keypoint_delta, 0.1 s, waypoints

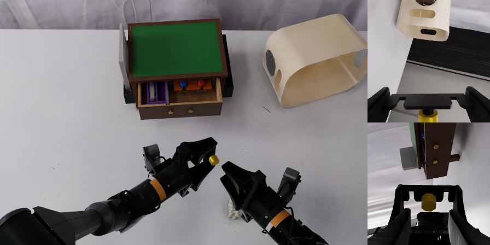R 95 799 281, -62 18 76, -1 97 -24, 37. L 53 810 330, 78 15 60, 0 -97 24, 74. Camera 972, 0 89 45, 100 0 0

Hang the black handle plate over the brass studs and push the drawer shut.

R491503508501494502501503501 L500499500500540491499462511
